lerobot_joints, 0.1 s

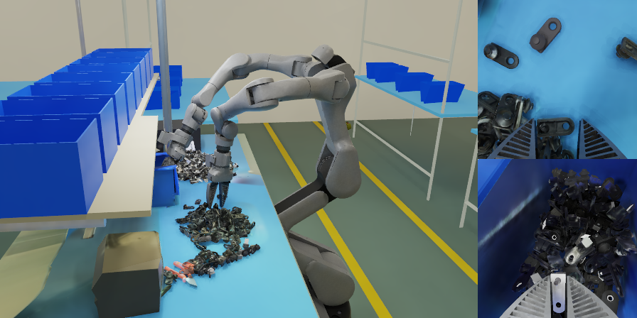R joints 28 -22 -129 -76 133 -18 -19, 705 -28 94, 51 26 -82, 34 -94 -8, 16. L joints -26 32 118 -102 -105 62 21, 466 120 30, 14 4 -99, -87 -48 -14, 50. Camera 548 1782 841, -10 -93 -34, -99 11 0
{"right_j1.pos": 28.5, "right_j2.pos": -22.4, "right_j3.pos": -128.8, "right_j4.pos": -75.6, "right_j5.pos": 133.4, "right_j6.pos": -18.5, "right_j7.pos": -19.5, "right_grip.pos": 13, "left_j1.pos": -25.6, "left_j2.pos": 32.3, "left_j3.pos": 117.8, "left_j4.pos": -101.6, "left_j5.pos": -104.7, "left_j6.pos": 62.0, "left_j7.pos": 21.5, "left_grip.pos": 42}

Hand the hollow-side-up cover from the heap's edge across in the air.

{"right_j1.pos": 27.7, "right_j2.pos": -21.5, "right_j3.pos": -128.9, "right_j4.pos": -74.0, "right_j5.pos": 133.1, "right_j6.pos": -18.7, "right_j7.pos": -18.9, "right_grip.pos": 0, "left_j1.pos": -25.8, "left_j2.pos": 31.5, "left_j3.pos": 119.6, "left_j4.pos": -100.9, "left_j5.pos": -104.2, "left_j6.pos": 60.5, "left_j7.pos": 20.7, "left_grip.pos": 41}
